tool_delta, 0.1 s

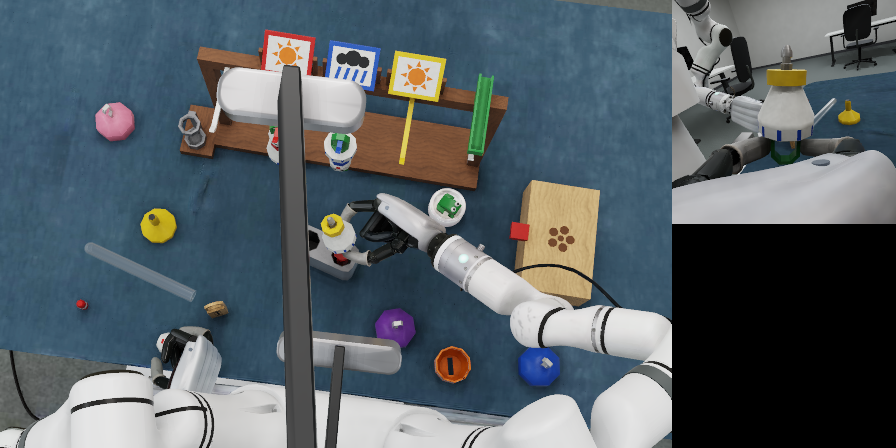R 12 1183 290, -94 15 -30, -26 24 94, 25, tips -1 95 124, -16 117 151, -14 79 81, -30 80 71, -46 83 61. L -261 1326 155, -49 76 42, 65 0 76, 50, tips 2 83 132, 20 129 150, 18 80 81, 34 81 71, 54 79 71. Camera 1354, 0 97 26, 100 0 0

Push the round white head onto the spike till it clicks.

R500500500500500500475t500500501i500499500 L500502504499500500498t500501499i500499500
